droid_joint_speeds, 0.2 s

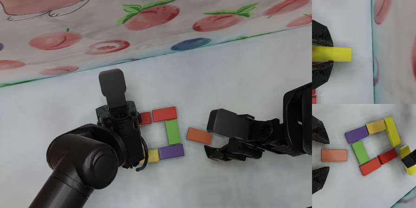R joints -50 -49 108 -106 -54 25 -14, 258 -104 50, 20 41 -89, 90 -45 0, 47. L joints -9 21 -44 -91 63 35 57, 377 107 39, 46 9 -88, 3 -100 -9, 30. Camera 177 45 1011, 19 -4 -98, -20 -98 0

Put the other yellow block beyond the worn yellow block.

[0.00, 0.00, 0.00, 0.00, 0.00, 0.00, 0.00, 0.49, -0.01, -0.01, -0.02, 0.07, -0.04, -0.04, -0.06, 1.00]
